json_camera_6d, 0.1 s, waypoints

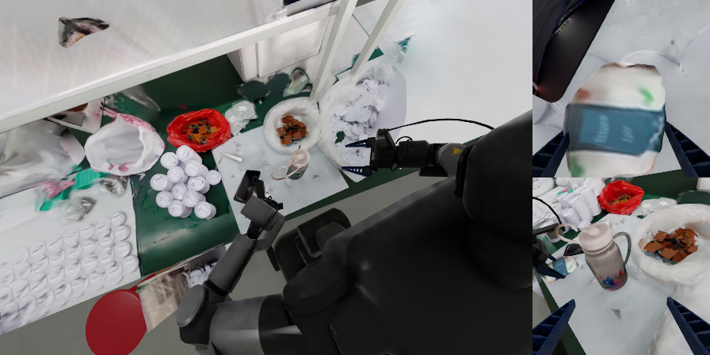R 306 -78 697, -84 -4 54, 33 -83 45, 101. L -12 135 812, -4 6 100, 97 -23 5, 95. Camera 839, 0 -23 -97
{"right": {"position": [0.306, -0.078, 0.697], "rotation": [-0.431, -0.557, -0.709, 0.327, -0.829, 0.453], "gripper": 0.101}, "left": {"position": [-0.012, 0.135, 0.812], "rotation": [-0.231, -0.972, 0.047, 0.972, -0.229, 0.048], "gripper": 0.095}}

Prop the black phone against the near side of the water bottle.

{"right": {"position": [0.306, -0.079, 0.697], "rotation": [-0.431, -0.557, -0.710, 0.326, -0.830, 0.453], "gripper": 0.101}, "left": {"position": [-0.011, 0.135, 0.811], "rotation": [-0.228, -0.972, 0.049, 0.973, -0.226, 0.045], "gripper": 0.101}}
